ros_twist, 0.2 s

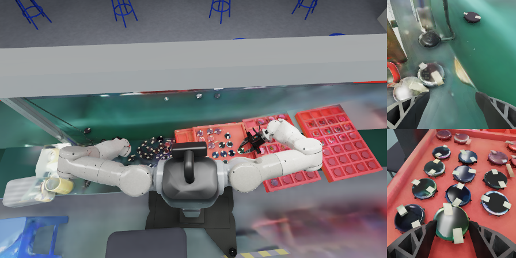R 241 -331 101, -21 67 -71, 95 30 0, 39. L 332 528 44, 38 59 -72, 89 -45 10, 57. Camera -195 0 1253, 46 -3 -89, -6 -100 0

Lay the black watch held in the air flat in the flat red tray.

right_twist: {linear: {x: 0.000, y: 0.000, z: 0.000}, angular: {x: 0.00, y: 0.00, z: 0.00}}
right_gripper: {position: 0.000}
left_twist: {linear: {x: -0.181, y: 0.097, z: -0.036}, angular: {x: 0.20, y: 0.29, z: 0.56}}
left_gripper: {position: 0.058}
